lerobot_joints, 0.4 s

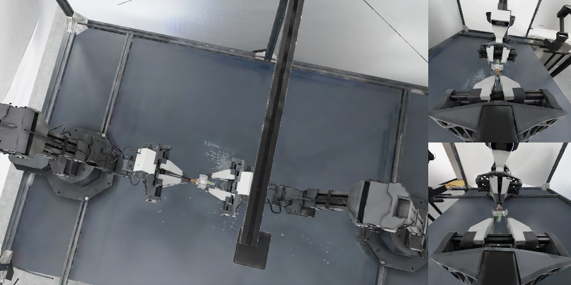R joints -4 29 27 -3 -49 2, 13 97 102, -1 99 -14, 100 1 0, 24. L joints 3 -14 77 4 -47 -8, 8 154 122, 1 -96 -28, -99 -5 11, 5. Camera -135 39 1444, 19 4 -98, 21 -98 0
{"right_j1.pos": -3.6, "right_j2.pos": 28.7, "right_j3.pos": 26.9, "right_j4.pos": -3.4, "right_j5.pos": -48.6, "right_j6.pos": 1.6, "right_grip.pos": 39, "left_j1.pos": 2.9, "left_j2.pos": -13.8, "left_j3.pos": 77.1, "left_j4.pos": 4.1, "left_j5.pos": -46.8, "left_j6.pos": -7.9, "left_grip.pos": 7}

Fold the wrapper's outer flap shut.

{"right_j1.pos": -3.7, "right_j2.pos": 27.5, "right_j3.pos": 26.6, "right_j4.pos": -3.6, "right_j5.pos": -47.2, "right_j6.pos": 1.7, "right_grip.pos": 38, "left_j1.pos": 2.9, "left_j2.pos": -13.8, "left_j3.pos": 77.1, "left_j4.pos": 4.1, "left_j5.pos": -46.8, "left_j6.pos": -7.9, "left_grip.pos": 0}
